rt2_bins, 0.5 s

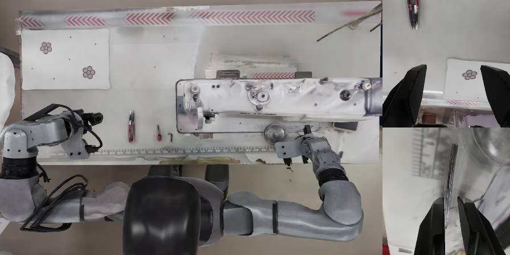R 143 -376 12, 3 -17 -99, 97 24 -1, 12. L 198 261 149, 17 1 -99, -11 99 -1, 54. Camera 198 -35 768, -3 2 -100, 3 -100 -3

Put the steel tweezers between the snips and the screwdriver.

0 126 132 150 130 126 128 255 128 128 128 128 128 128 85
